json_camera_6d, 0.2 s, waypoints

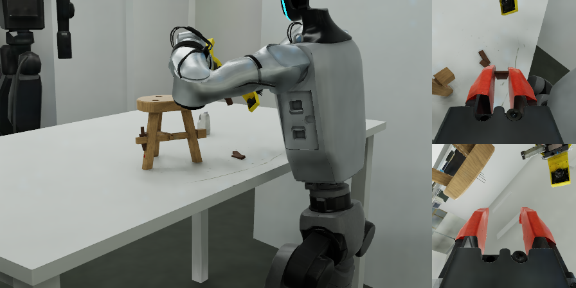R -2 -152 1403, -62 6 -78, 59 -62 -52, 32. L 22 -116 1298, 39 35 85, 92 -24 -32, 12. Camera 352, 1 -97 -23
{"right": {"position": [-0.002, -0.152, 1.403], "rotation": [0.511, 0.784, -0.351, 0.591, -0.618, -0.519], "gripper": 0.032}, "left": {"position": [0.022, -0.116, 1.298], "rotation": [-0.091, -0.904, 0.417, 0.918, -0.239, -0.318], "gripper": 0.012}}

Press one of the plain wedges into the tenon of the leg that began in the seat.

{"right": {"position": [-0.013, -0.161, 1.396], "rotation": [0.398, 0.883, -0.249, 0.728, -0.469, -0.501], "gripper": 0.033}, "left": {"position": [-0.023, -0.158, 1.323], "rotation": [-0.218, -0.909, 0.356, 0.831, -0.364, -0.420], "gripper": 0.000}}
